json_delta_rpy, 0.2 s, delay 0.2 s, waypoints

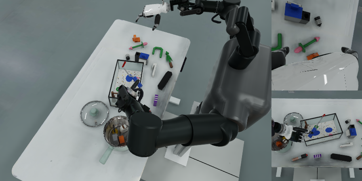R 485 -347 203, 27 44 -86, 90 20 39, 102, tips -27 69 188, -29 194 204, -32 117 142, -51 122 141, -69 129 139. L 354 49 200, 5 -98 -19, 28 20 -94, 20, tips 12 103 199, 12 156 208, 20 115 147, 38 118 146, 56 125 146. Camera 148 525 1002, 21 -46 -86, -91 -41 0

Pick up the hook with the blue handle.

{"right": {"position": {"x": 0.3, "y": 0.3, "z": -0.8}, "rotation": {"roll": 0.0, "pitch": -0.2, "yaw": 0.0}}, "left": {"position": {"x": -14.9, "y": -33.1, "z": -5.7}, "rotation": {"roll": -5.7, "pitch": 1.9, "yaw": -2.1}, "grip": 0.00, "index": {"index_x": 0.0, "index_y": -0.4, "index_z": -0.1}}}
